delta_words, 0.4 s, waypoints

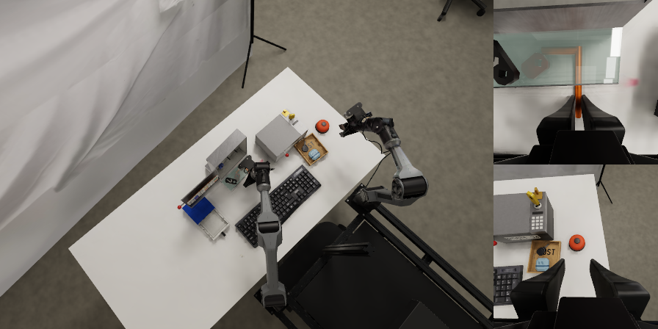R 429 1234 549, -32 86 41, 80 1 60, 39. L 24 1422 355, -12 99 10, 71 1 71, 10. Camera 1434, -1 96 28, 100 1 0

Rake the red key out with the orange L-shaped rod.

R right 1 tipaway 0 open 1 L right 3 up 4 near 1 tipaway 2 ccw 1 close 10
